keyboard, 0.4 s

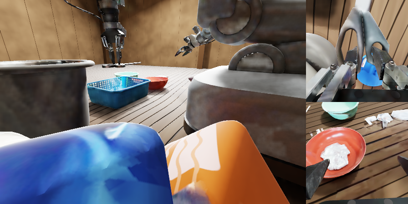R 214 38 1211, -56 58 59, 73 1 69, 101. L -153 48 602, 3 100 8, 95 -1 -30, 22. Camera 330, 0 35 94, 100 0 0

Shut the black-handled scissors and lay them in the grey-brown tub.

L> a34 r86 s20 q14 x11
